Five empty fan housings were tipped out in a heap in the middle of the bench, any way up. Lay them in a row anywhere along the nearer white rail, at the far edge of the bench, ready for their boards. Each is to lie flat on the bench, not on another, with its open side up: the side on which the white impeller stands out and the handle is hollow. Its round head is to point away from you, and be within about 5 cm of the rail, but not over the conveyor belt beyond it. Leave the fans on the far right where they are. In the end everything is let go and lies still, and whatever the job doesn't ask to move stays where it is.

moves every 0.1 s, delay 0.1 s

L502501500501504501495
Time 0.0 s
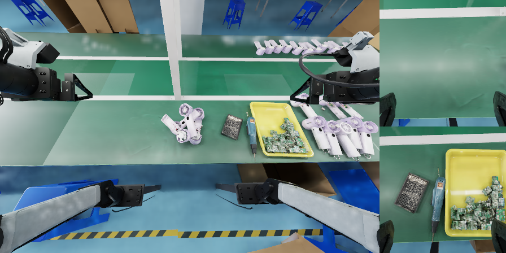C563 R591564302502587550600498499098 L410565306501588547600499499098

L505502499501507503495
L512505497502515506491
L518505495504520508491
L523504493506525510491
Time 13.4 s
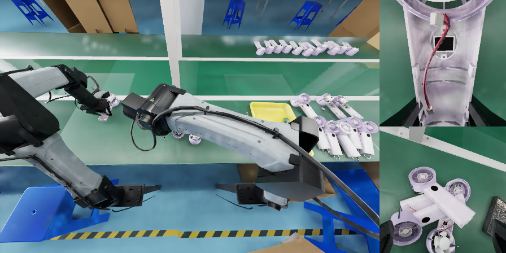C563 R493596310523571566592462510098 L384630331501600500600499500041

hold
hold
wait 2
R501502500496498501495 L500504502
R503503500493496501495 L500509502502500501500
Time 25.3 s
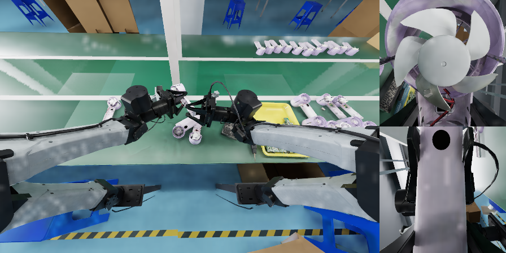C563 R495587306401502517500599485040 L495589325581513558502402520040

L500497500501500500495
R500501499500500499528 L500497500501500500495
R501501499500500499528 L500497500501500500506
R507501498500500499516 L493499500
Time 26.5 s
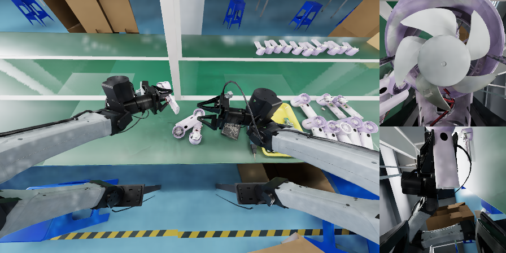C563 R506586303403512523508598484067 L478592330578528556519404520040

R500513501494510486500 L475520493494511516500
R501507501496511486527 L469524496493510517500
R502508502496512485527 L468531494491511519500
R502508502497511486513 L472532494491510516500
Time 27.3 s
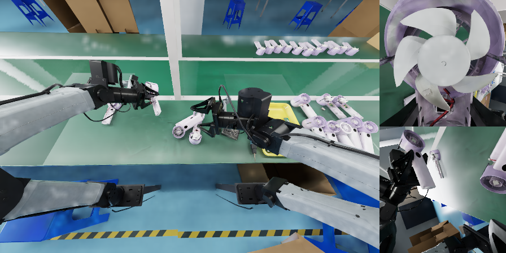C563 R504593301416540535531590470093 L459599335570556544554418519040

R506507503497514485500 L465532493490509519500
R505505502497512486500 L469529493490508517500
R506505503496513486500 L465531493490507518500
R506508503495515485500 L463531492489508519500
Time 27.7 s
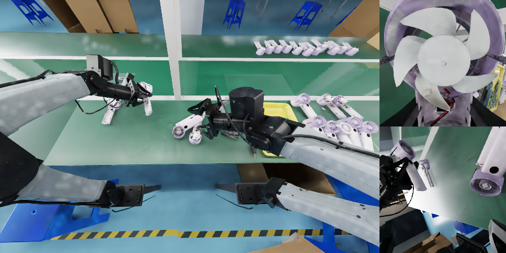C563 R503594301426552542541585466093 L448605338561570537570430517040

R506511503495514486500 L467528492490506516500
R507514502494514485500 L464529493490506517500
R509515503494516484500 L462530492489507519500
R508512503494514486500 L467527493490506517500
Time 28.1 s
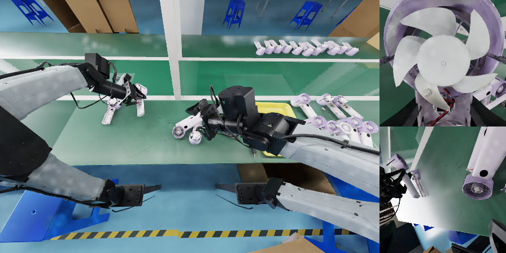C563 R502596300436562546547578460093 L439609340551580533581443514040

R507511502495514485500 L464528493489506518500
R509512503494516484500 L461529491489506519500
R508511502495514485500 L465526492489505516500
R510512501495515485500 L462527492489505517500
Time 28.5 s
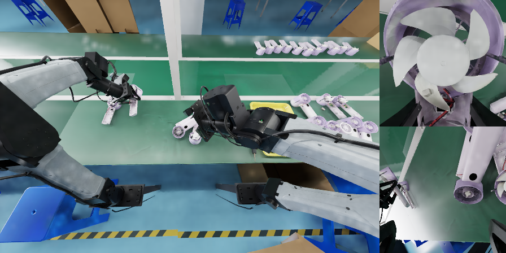C563 R500598300449571548553570452093 L428614343537589528591459510040

R512513500495516483500 L461528492489506518500
R511511500495514485500 L466525493489505516500
R511511500495515483500 L463527493489505518500
R513512500495516482500 L462528492489506520500
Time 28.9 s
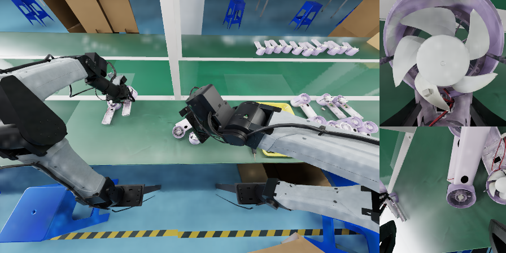C563 R499600300463579549556561444093 L418619346522595523597476506040

R513511499496514484500 L469525490489504516500
R514512498496515483500 L475528489490503514500
R517511498496515482500 L480529489491502512500
R515508499497514483500 L485528489491502510500
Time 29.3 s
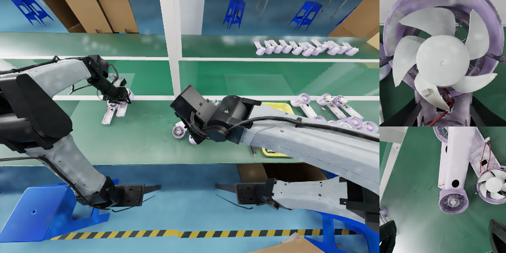C563 R498602300479585549558551436093 L410624347507598519600493501040

R517507499497512486500 L490530489492501506500
R519506498498510488500 L495531487492500503500
R518505499498509489500 L498530487493499501500
R515504499499507491500 L499529486493499500500
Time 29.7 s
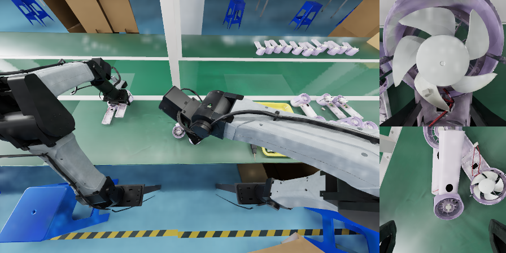C563 R498603300490587547557544431093 L407628348501598518600499499040

R513504499499506491500 L500527487493498500500
R513504499499506492500 L500525486493498499500
R512503499500505493500 L500525486493498499500
R513503499500504494500 L501526485493498499500
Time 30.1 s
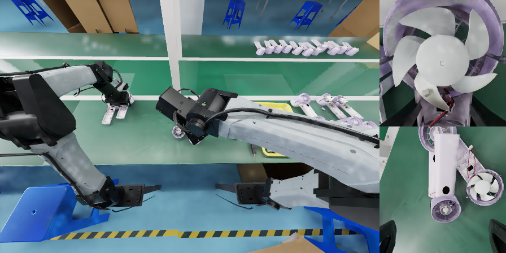C563 R498604299495588547557541429093 L407631348500598519600500499040

R513502499500504494500 L501525485492498499500
R510502500500503495500 L501523485492498499500
R507502500500502497500 L501520485492498499500
R503501501 L501517485493498499500
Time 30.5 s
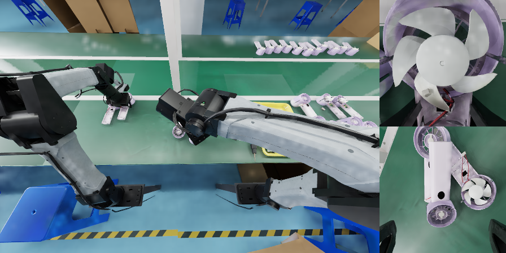C563 R501604299500589546556539427093 L407633348501598518600500499040

L501517485493498499500
L501517485493498499500
L501515486493498499500
L500510490495499500500
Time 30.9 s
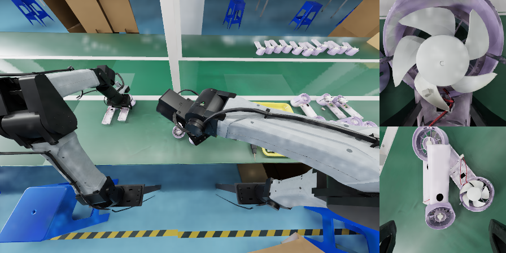C563 R502604299501588547556538427093 L407636346501599515600499499040

L500505493497499500500
L499504494497499500500
L500504494
L500504495
L500504495
L500504495
L499503495
L499503495
L499502495
L499502495
L499502495
L499502495
L499502495
L499502495
L500502496
L500502496
R497503498501500500495 L499502496498500500520
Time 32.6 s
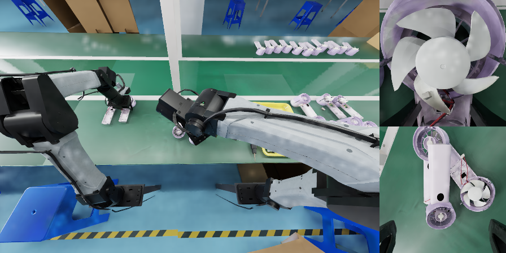C563 R501604299501588547556539427093 L407637346501599515600499500040

R494507497502500501495 L499502496498500500520
R485516495505500503494 L500499502501500500512
R478525491507500503500 L505498504502502499500
R473533493508500503500 L505493504502502499500
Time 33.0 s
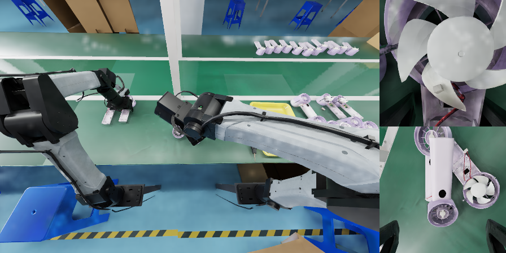C563 R499606298498587548556541428087 L406638344500599511600500502059

R471535497508501505500 L505488504502503499500
R478527502508502505500 L505487504502503499500
R482526508508502505500 L505472506504503499500
R483526512509502505500 L505457510506503499500
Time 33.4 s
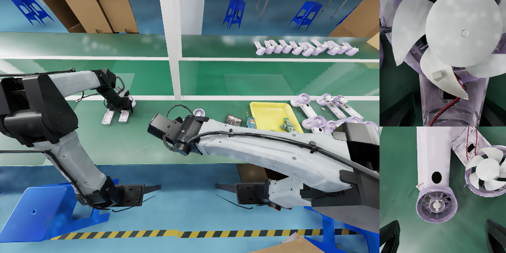C563 R491618296496585552556545431086 L406638341500600506600500503059

R488521510507502504500 L504457516509503499500
R493522512505501502500 L504451522513503499500
R496520515504501502500 L505449522514502498500
R498521518503501501500 L509449522515501496500
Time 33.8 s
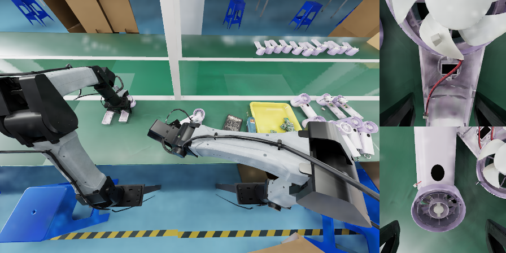C563 R487625299493582556554551433086 L406634337500600499600500503059

R501525519 L512450523518499494500
R503521518 L517452521518497492517
R503516513 L522453520518496490517
R502509508 L525455518518496489508
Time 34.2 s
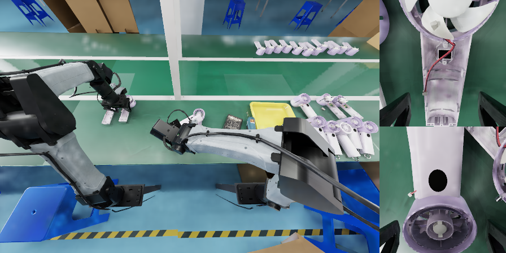C563 R486632304493582558552552433086 L408628336504600500600496507076

R502506504 L527457517517496488500
R504505502 L528458516516496488500
R505505502 L529458516516496487500
R505505501500499498495 L531458515516496487500
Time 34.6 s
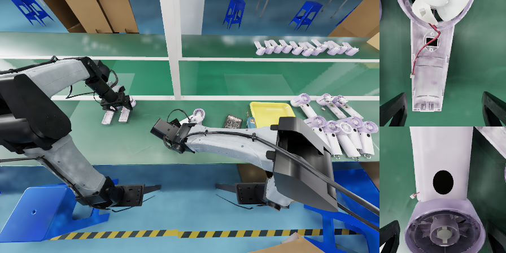C563 R485632305492581558552553433086 L411624335510599502598490514076

R506506501500499498495 L532458514516496487500
R505505501500499498491 L532457515516496487500
R503503501500500499491 L532457515515496487500
R501500501500500500491 L532458514515497487500
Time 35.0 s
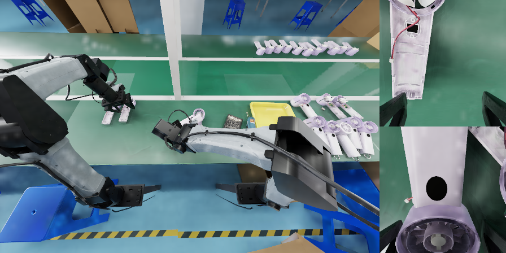C563 R486634305493581558554552434076 L417620333519598503596481521076

R500499500500500500491 L532458513515497487500
R499489500500500500491 L532457512514497486500
R499479499500500500491 L532457512514496486500
R499465499501499499491 L531458513514497487500
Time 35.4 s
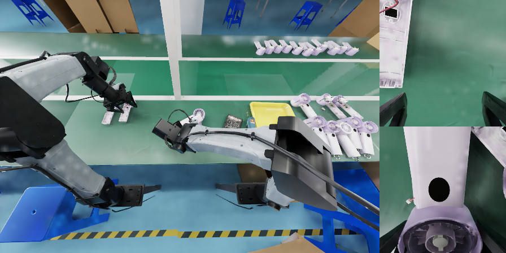C563 R486633305493581558554552434064 L422616331527596503592474528076

R498451500503498499491 L530458513514497487500
R497448500504498500495 L527460513514499489500
R499446502509493498495 L527460512514498488500
R502448503515489495495 L529459511514498488500
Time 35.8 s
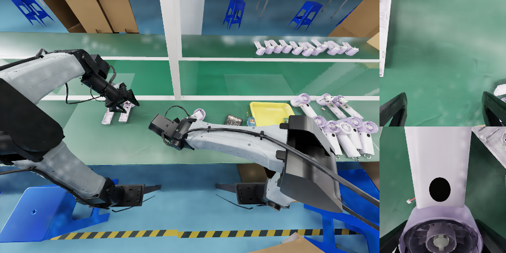C563 R486626305494581558556551435063 L427613330533594503588468533076

R504457505519486492506 L531457510514498487500
R504465506521484491500 L532456509513498486500
R502471508523483491500 L532457509513498485500
R499472510524482492500 L532457508512497485500
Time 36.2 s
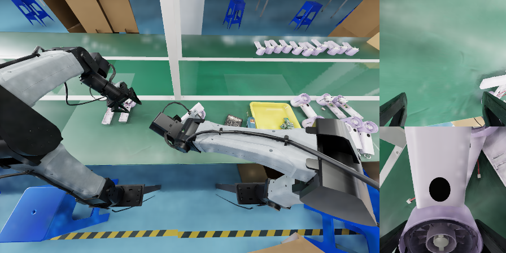C563 R489620307493574567569552450063 L432610328540592503584462539076

R495468511525482494500 L532457508512497485500
R492464512526481495500 L533456507512498485500
R490461513527481496500 L533456506511498485500
R490460513527481497500 L533457505511498485500
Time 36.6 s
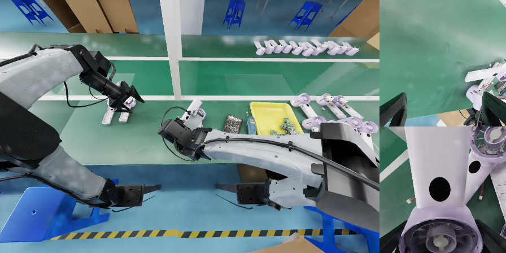C563 R491620309488563577584548474063 L438606326548588503578456545076

R491460514527482497500 L533456505511498485500
R490458514527482497500 L533455505511498485500
R492457515527482498500 L532455504510498485500
R492456515527482499500 L532455504510498485500
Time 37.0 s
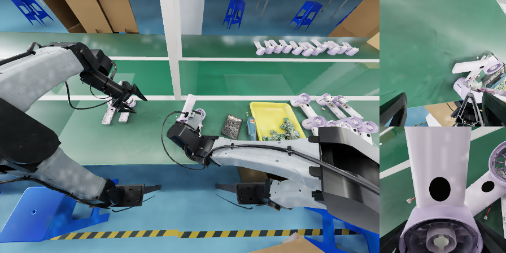C563 R492619312477548585592538504063 L444602324555583501571452552076

R491456513526481499500 L532455503510498484500
R488455511526479500500 L532454503510498484500
R487454510526478500500 L532453503510498484500
R487455508526478500500 L532454502509499484500
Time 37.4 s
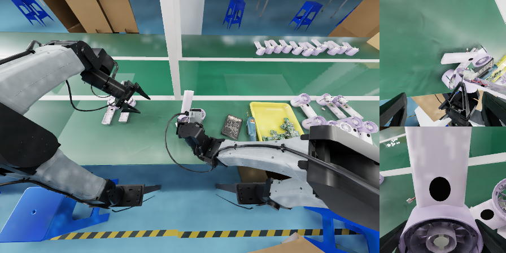C563 R494617315468537587593527523063 L449599323561579500565450558076

R487456507526477500500 L533454502509499484500
R487458506526477499500 L532453501509499484500
R487461505526477498500 L532451501509499484500
R487464504526476497500 L532450501510499483500
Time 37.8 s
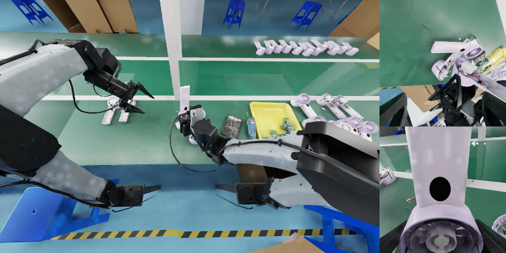C563 R495612319454524586589513544063 L455596320567574497558450564076

R488468502526476496500 L532450501509499483500
R489469500526475496500 L532449501509499483500
R489469498526475496500 L531450500509499483500
R488468497526475496500 L531449500509499483500
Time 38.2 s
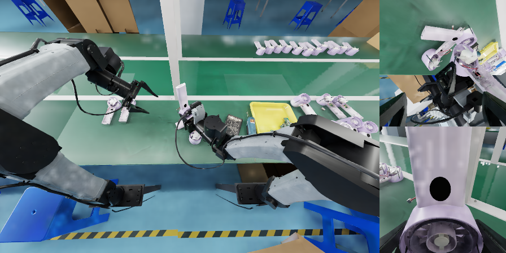C563 R496609323441515579580495560063 L461592318572569494552451570076

R488469496526475496500 L531448499509500483500
R489470496526474495500 L531448499509500483500
R490471495525475495500 L530449499509500483500
R489469495524477496500 L528449500510500483500
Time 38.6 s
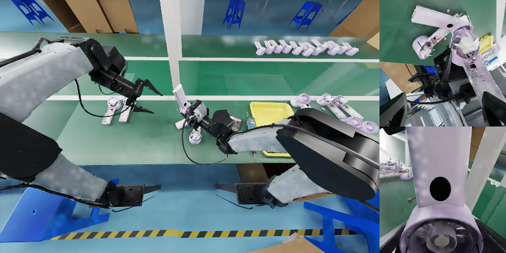C563 R496607326428509569565476572063 L466589316577563491546454576076

R487468494522479499500 L526450501512501484500
R487470494520481499500 L523451502513501485500
R489473494518483499500 L522453502513501485500
R491475495517484499500 L521453503514502485500
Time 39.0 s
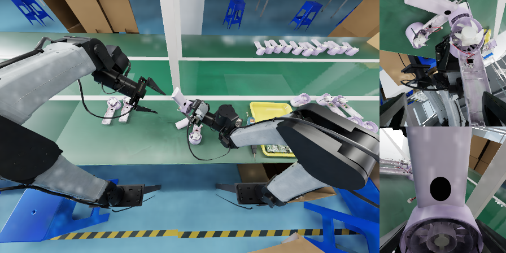C563 R496604327418504556550459576063 L471586314581558489541458581076

R492477495516485499500 L520453503514502485500
R492480495515485499500 L519454502514502485500
R493482495514485498500 L519455502514502485500
R493483495511488500500 L517457503515502486500
